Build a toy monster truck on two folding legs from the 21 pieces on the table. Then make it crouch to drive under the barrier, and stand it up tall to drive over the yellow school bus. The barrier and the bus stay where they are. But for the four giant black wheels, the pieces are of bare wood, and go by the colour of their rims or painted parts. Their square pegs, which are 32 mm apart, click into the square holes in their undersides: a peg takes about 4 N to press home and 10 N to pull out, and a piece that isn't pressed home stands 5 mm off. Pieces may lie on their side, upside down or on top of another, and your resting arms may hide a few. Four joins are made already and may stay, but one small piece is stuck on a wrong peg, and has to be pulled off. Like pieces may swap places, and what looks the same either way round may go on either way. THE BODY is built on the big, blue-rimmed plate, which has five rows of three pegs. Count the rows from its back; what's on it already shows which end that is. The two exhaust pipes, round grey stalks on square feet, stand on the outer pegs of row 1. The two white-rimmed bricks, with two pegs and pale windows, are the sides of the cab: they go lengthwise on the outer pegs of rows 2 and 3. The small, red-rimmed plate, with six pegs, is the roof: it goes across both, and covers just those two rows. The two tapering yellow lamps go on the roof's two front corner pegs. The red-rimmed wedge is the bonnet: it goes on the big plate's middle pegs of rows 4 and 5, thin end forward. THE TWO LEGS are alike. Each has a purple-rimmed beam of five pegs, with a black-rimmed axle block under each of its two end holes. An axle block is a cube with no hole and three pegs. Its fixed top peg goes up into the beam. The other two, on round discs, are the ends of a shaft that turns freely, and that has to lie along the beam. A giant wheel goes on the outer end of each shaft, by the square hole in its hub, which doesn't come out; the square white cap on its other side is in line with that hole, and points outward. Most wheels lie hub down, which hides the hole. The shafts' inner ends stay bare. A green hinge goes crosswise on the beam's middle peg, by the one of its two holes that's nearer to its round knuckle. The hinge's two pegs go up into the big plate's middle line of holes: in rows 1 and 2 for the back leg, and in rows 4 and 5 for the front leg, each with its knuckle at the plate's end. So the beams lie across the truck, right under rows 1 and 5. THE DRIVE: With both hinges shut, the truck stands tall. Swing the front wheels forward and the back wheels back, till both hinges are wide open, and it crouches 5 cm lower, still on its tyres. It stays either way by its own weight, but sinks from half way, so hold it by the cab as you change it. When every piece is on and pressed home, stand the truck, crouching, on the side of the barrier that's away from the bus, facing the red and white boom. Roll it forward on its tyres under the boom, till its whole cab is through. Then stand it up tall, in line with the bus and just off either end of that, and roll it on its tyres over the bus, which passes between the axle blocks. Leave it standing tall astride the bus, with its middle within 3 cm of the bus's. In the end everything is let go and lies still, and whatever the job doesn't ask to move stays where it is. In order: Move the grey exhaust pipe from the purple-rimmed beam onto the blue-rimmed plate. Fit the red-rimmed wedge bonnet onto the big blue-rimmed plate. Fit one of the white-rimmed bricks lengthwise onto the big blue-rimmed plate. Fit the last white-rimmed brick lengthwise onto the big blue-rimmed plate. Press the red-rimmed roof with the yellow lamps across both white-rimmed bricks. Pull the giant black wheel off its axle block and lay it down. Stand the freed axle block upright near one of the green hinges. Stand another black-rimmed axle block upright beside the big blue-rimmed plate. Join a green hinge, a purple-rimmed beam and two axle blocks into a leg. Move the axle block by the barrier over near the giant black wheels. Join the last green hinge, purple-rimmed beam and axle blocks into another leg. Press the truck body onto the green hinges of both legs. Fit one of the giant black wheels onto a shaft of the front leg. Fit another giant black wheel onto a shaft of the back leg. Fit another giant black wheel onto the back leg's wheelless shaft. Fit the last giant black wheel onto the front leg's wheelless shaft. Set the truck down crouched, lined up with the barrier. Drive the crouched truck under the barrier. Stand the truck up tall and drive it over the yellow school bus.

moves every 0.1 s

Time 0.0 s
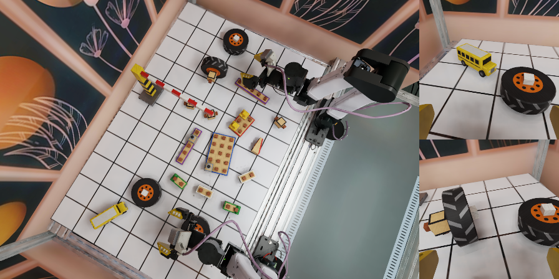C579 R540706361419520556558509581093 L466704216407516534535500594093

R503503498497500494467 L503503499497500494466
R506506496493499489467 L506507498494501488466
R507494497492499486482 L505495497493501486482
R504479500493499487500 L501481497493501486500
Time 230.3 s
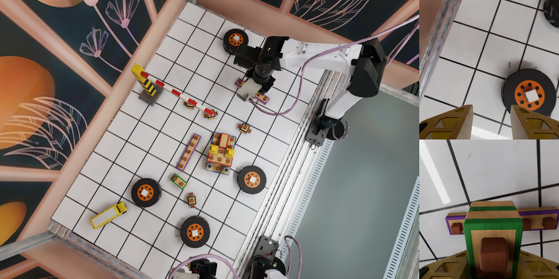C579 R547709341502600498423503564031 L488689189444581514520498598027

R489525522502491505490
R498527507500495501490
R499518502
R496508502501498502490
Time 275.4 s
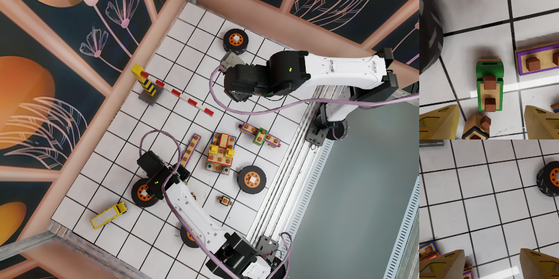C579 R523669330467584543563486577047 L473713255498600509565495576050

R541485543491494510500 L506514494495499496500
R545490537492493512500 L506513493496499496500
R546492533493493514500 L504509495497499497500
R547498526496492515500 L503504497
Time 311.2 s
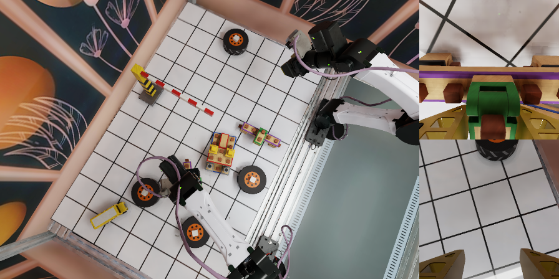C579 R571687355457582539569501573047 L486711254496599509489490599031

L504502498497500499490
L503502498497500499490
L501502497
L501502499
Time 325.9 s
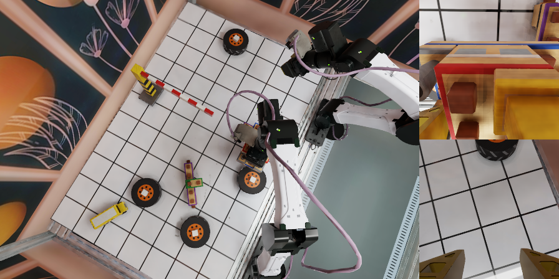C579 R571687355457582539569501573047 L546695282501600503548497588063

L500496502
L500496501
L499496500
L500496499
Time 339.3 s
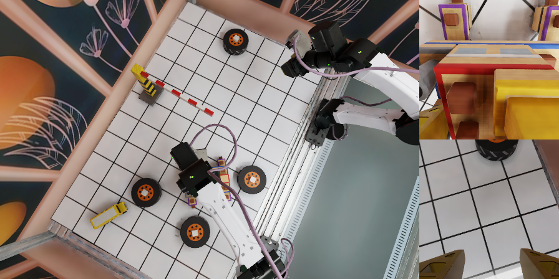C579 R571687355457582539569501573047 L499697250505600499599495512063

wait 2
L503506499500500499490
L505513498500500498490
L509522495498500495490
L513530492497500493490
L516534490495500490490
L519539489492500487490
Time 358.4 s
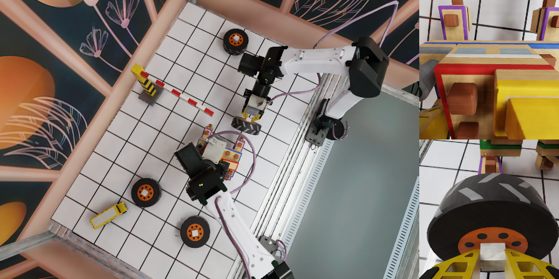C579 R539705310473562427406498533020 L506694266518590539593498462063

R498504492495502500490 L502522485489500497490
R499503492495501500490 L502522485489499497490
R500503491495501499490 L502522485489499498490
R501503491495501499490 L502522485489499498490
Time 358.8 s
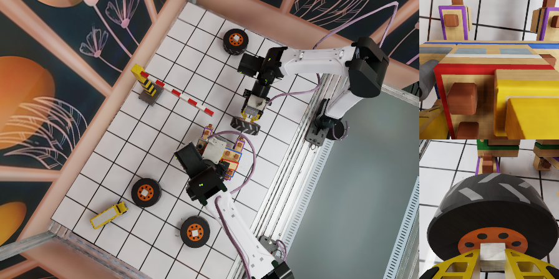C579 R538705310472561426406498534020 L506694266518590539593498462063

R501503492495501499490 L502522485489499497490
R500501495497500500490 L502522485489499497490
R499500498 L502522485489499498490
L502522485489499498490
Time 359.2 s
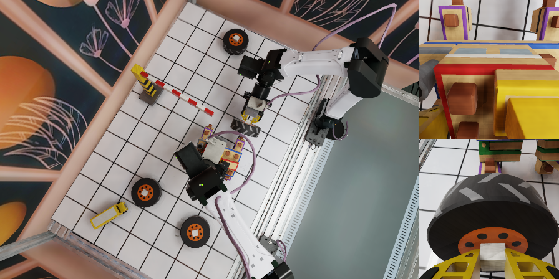C579 R538706308471559424406499534020 L506694266518590539593498462063

L502522485489499497490
L502522485489500498490
L502522485489499498490
R500502501500502499490 L502522485489499498490
R500502501500503499490 L502522485489499498490
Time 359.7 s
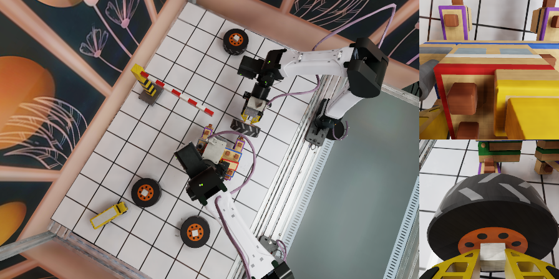C579 R538706308471559424406499535020 L506694266518590539593498462063

R499503497500503499490 L502522485489499497490
R497502494 L502522485489499498490
R497500495 L502522485489499498490
R497498498 L502522485489499497490
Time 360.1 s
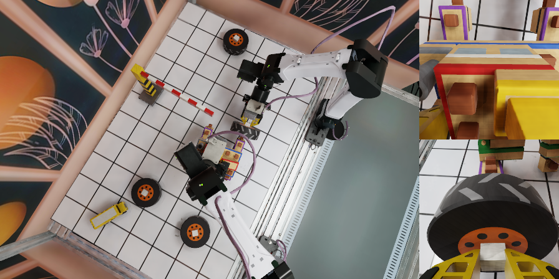C579 R538708306472559424407502536020 L506694266518590539593498462063

R497496502 L502522485489499498490
R498496502 L502522485489499498490
R499495502 L502522485489499497490
R499496502 L502522485489499498490
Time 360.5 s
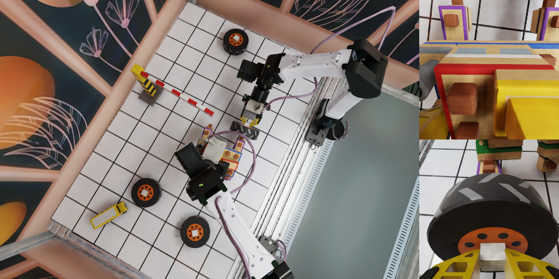C579 R538708306471559424407502537020 L506694266518590539593498462063

R499496501 L502522485489500498490
R500496501 L502522485489499497490
R500496501 L502522485489499497490
R500496501 L502522485489499498490
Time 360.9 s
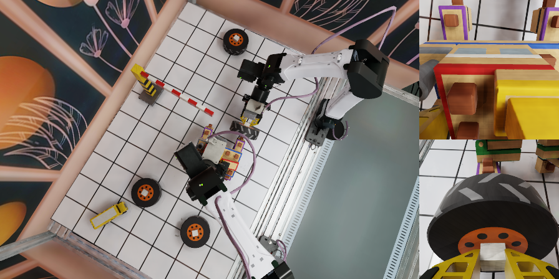C579 R538707306470559425407500537020 L506694266518590539593498462063

R500498501 L502522485489500498490
L502522485489499497490
L502522485489499497490
L502522485489499498490
R500500496500498500490 L502522485489500498490
R501500491500497500490 L502522485489500498490
R501500491500497500490 L502522485489499497490
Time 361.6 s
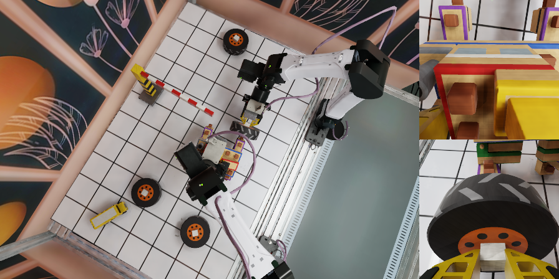C579 R538707306470559425407500536020 L506694266518590539593498462063

R501500493 L502522485489499497490
R501500497 L502522485489500498490
R501501497 L503522485489500497490
R501501497 L502522485489499497490
R501501497 L502522485489499497490
R501501497 L502522485489499498490
R501501497 L502522485489499498490
R501501497 L502522485489499497490
R500500497 L502522485489499497490
R500500497 L502522485489499497490
R500500497 L503522485489499497490
R500501496 L502522485489499497490
R499502494 L502522485489499497490
R499502494 L502522485489499497490
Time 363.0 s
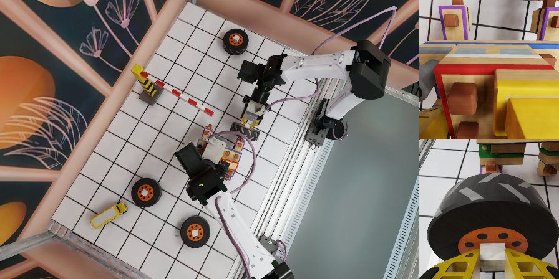C579 R538707305471559425406499535020 L506694266518590539592498462063

R499502495 L503522485489499497490
R500501495 L502522485489499497490
R500500495 L502522485489499497490
R500500495 L502522485489499497490
R500500495 L502522485489499497490
R500500495 L502522485489499497490
R500500495 L503522485489499497490
R500500502499501499490 L502522485489499497490
R500499508499502499490 L502522485489499497490
R499499508 L503522485489499497490
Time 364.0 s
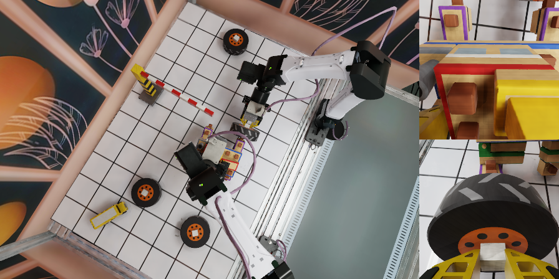C579 R538707305471560425407499535020 L506694266518590539592498462063

R499499509499501501490 L502522485489499497490
R499499507 L502522485489499497490
R499500506 L502522485489499497490
R499500505 L502522485489499497490
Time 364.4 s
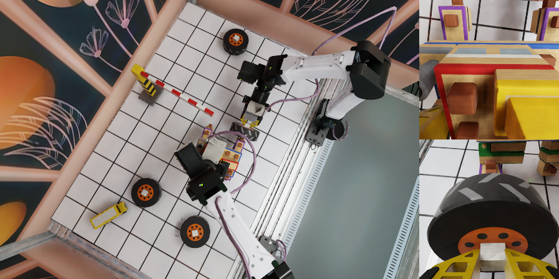C579 R538707305471560425406498535020 L506694266518590539592498462063

R499500506 L502522485489499497490
R499500506 L502522485489499497490
R499500506 L502522485489499497490
R499500506 L503522485489499497490
R499500505 L502522485489499497490
R499500504 L502522485489499497490
R500500502 L502522485489499497490
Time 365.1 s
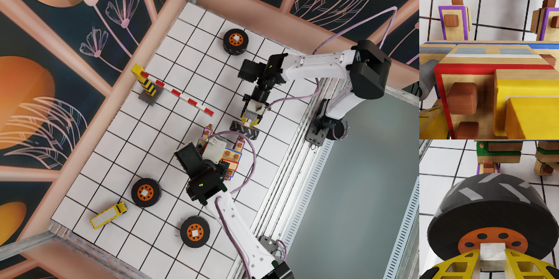C579 R537707306470559425407497536020 L506694266518590539592498462063

L502522485489499497490
L502522485489499497490
L502522485489499497490
L503522485489499497490
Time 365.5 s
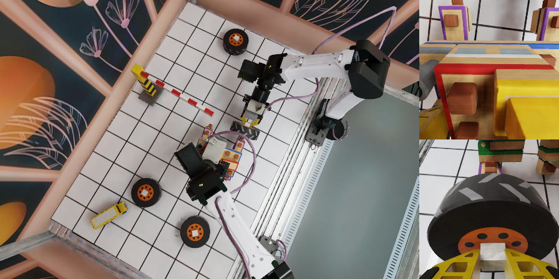C579 R538707306471559425407499536020 L506694266518590539592498462063

R498499501 L503522485489499497490
R498498501 L502522485489499497490
R498499501 L502522485489499497490
L502522485489499497490
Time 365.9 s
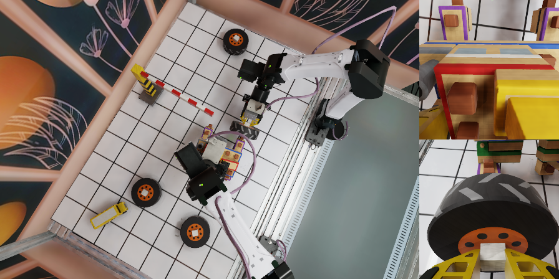C579 R537707306470559425407498536020 L506694266518590539592498462063

L502522485489499497490
L502522485489499497490
R500499502 L503522485489499497490
R500498504500501499490 L502522485489499497490
R499499503 L502522485489499497490
R499500500 L502522485489499497490
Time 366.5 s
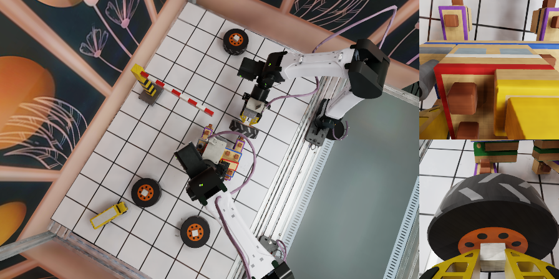C579 R537706307470559425407499537020 L506694266518590539592498462063

R500501498 L502522485489499497490
R500501498 L502522485489499497490
L502522485489499497490
L502522485489499497490
L502522485489499497490
L502522485489499497490
L502522485489499497490
L502522485489499497490
R501501497 L502522485489499497490
R502502495 L502522485489499497490
R502502495 L502522485489499497490
R502502496 L502522485489499497490
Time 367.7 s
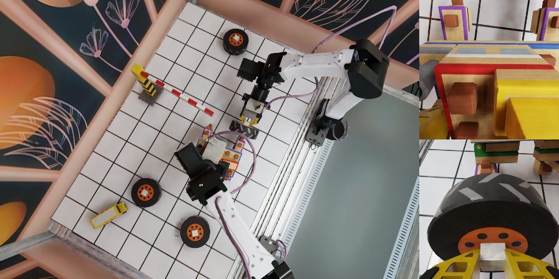C579 R537707307470559425407500537020 L506694266518590539592498462063

R502502498 L502522485489499497490
R502502498 L502522485489499497490
R502502498 L502522485489499497490
R502502498 L502522485489499497490
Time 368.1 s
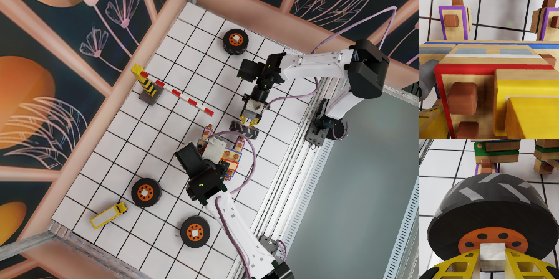C579 R537707306470559425407500537020 L506694266518590539592498462063

R502500499 L502522485489499497490
L502522485489499497490
R500497500 L502522485489499497490
R500497500 L502522485489499497490
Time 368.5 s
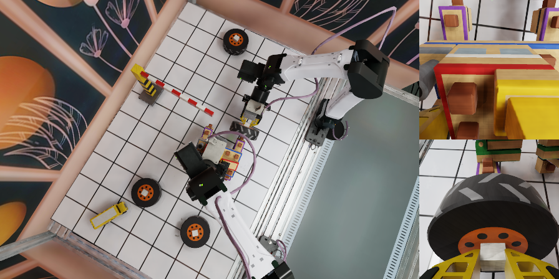C579 R537707306470559425407500537020 L506694266518590539592498462063

R500498500 L502522485489499497490
L502522485489499497490
L502522485489499497490
L502522485489499497490
R501500496500498500490 L502522485489499497490
R501500492500496500490 L502522485489499497490
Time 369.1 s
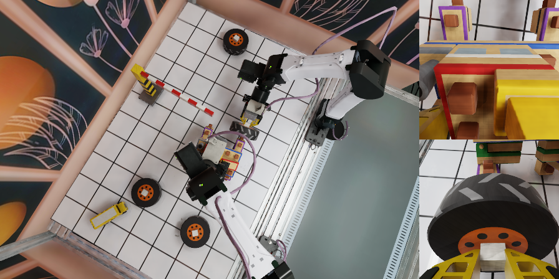C579 R537707306470559425407499536020 L506694266518590539592498462063

R501500493500497500490 L502522485489499497490
R501500496 L502522485489499497490
R501500496 L502522485489499497490
R501500496 L502522485489499497490
R501500496 L502522485489499497490
R501500496 L502522485489499497490
R501500497 L502522485489499497490
R501500497 L502522485489499497490
R501500497 L502522485489499497490
R500501495 L502522485489499497490
R500502494 L502522485489499497490
R500501494 L502522485489499497490
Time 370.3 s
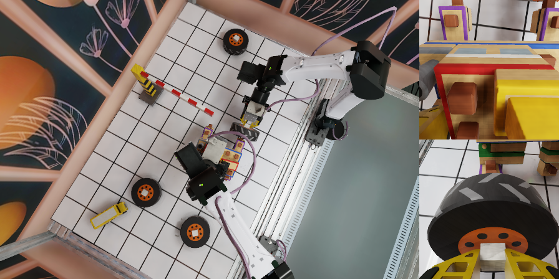C579 R538707305471560425406498535020 L506694266518590539592498462063

R500501495 L502522485489499497490
R500501495 L502522485489499497490
R500501495 L502522485489499497490
R500501495 L502522485489499497490
R500501495 L502522485489499497490
R500501495 L502522485489499497490
R500501495 L502522485489499497490
R509497506499498499490 L502522485489499497490
R519492518499497499490 L502522485489499497490
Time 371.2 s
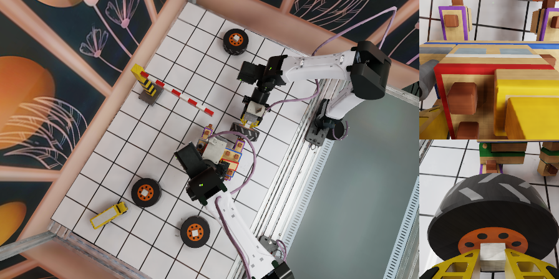C579 R538707305472560425406498534020 L506694266518590539592498462063

R531496517500498500490 L502522485489499497490
R537498514501500502490 L502522485489499497490
R538503503501501503490 L502522485489499497490
R539508495500501501490 L502522485489499497490
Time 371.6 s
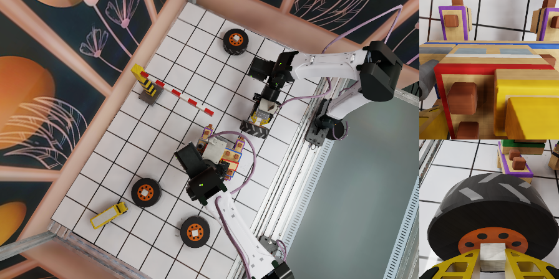C579 R549707307471560425406496533020 L506694266518590539592498462063

R533510493499502498490 L502522485489499497490
R528510495499502497490 L502522485489499497490
R515505500 L502522485489499497490
R506502504 L502522485489499497490
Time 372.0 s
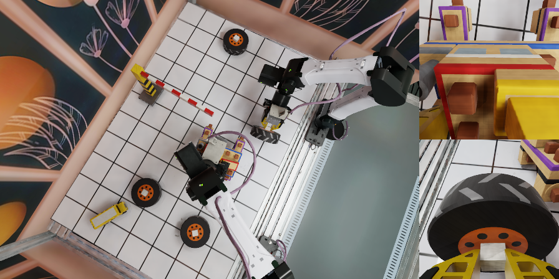C579 R557710303474560425406500533020 L506694266518590539592498462063

R500501507 L502522485489499497490
R500501507 L502522485489499497490
R500501507 L502522485489499497490
R500501506 L502522485489499497490
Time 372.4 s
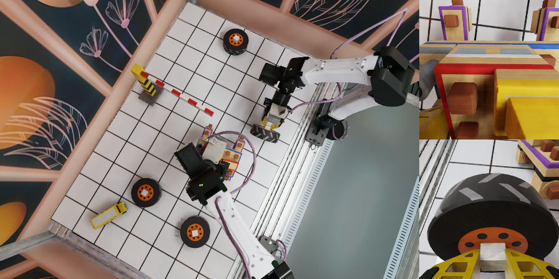C579 R557710304472560425406499534020 L506694266518590539592498462063

R501501503 L502522485489499497490
L502522485489499497490
L502522485489499497490
L502522485489499497490
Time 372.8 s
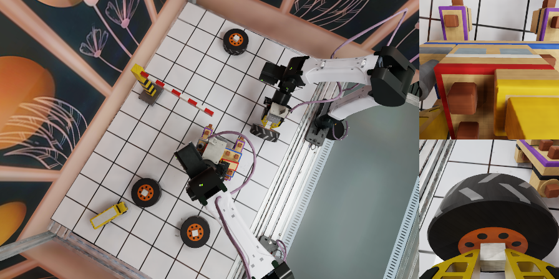C579 R557710305471560425406498534020 L506694266518590539592498462063

R493495504499499501490 L502522485489499497490
R485490508498497502490 L502522485489499497490
R468485516499497505490 L502522485489499497490
R453481523501498509490 L502522485489499497490
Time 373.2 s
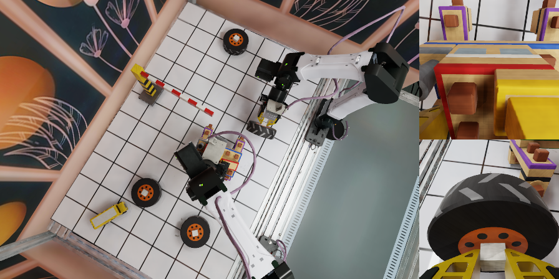C579 R551708308471560425406494532020 L506694266518590539592498462063

R451485516501499509490 L502522485489499497490
R454490507500500507490 L502522485489499497490
R469498493498499503490 L502522485489499497490
R480502483497498501490 L502522485489499497490
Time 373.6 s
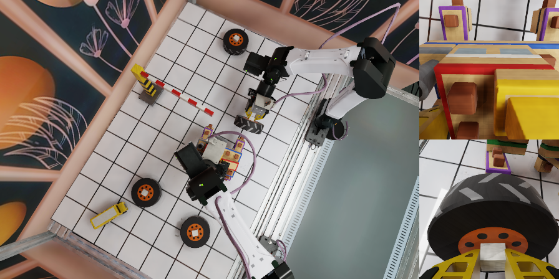C579 R541706311469560427405488530020 L506694266518590539592498462063

R487501485497499500490 L502522485489499497490
R489500491497501500490 L502522485489499497490
R492500495497502500490 L502522485489499497490
R493500496497501500490 L502522485489499497490
